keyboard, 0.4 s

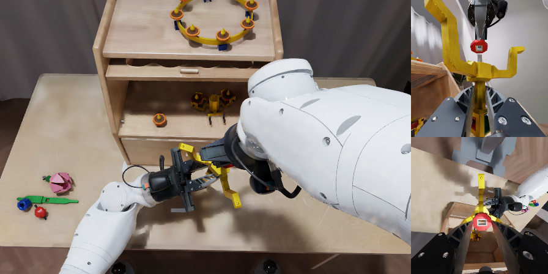R 44 537 281, -16 95 26, -96 -9 -27, 37. L 29 639 309, 91 -41 11, 25 29 -92, 18. Camera 861, 0 85 52, 100 0 0

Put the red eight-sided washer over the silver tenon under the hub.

R> a1 f6 w2 x37 L> x18
